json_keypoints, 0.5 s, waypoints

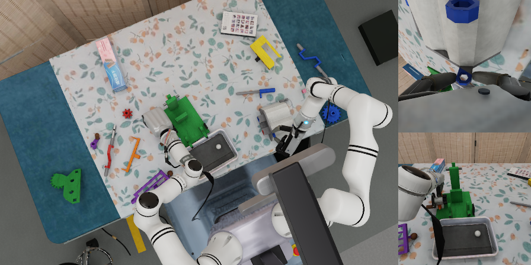R 248 -241 72, 58 44 -69, -79 10 -60, 20, tips -11 75 129, -9 119 135, -17 87 82, -34 86 77, -53 91 74. L 490 126 35, 4 3 -100, 100 8 5, 21, tips -5 72 133, -4 118 140, 7 85 85, 25 87 81, 44 93 78. Camera 255 77 1385, 10 -5 -99, -44 -90 0
{"right": {"points": [179.1, -292.8, 154.6, 263.9, -242.5, 83.4, 232.5, -238.6, 59.7], "thumb": [-10.9, 74.7, 129.0], "index": [-9.5, 119.3, 135.3], "middle": [-16.6, 86.5, 81.6], "ring": [-34.4, 86.2, 76.8], "little": [-53.4, 91.1, 73.5]}, "left": {"points": [484.7, 122.3, 154.4, 510.4, 127.3, 35.5, 469.8, 124.0, 33.6], "thumb": [-5.2, 72.4, 133.1], "index": [-3.5, 118.0, 140.0], "middle": [7.2, 85.4, 85.2], "ring": [25.1, 86.7, 80.7], "little": [43.6, 92.7, 78.2]}}

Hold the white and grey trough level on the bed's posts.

{"right": {"points": [179.4, -293.7, 177.0, 256.5, -242.6, 99.9, 240.6, -240.7, 87.9]}, "left": {"points": [486.4, 122.4, 154.2, 513.5, 127.5, 35.1, 467.4, 123.5, 33.5], "thumb": [-5.2, 73.1, 132.9], "index": [-3.5, 117.4, 139.8]}}
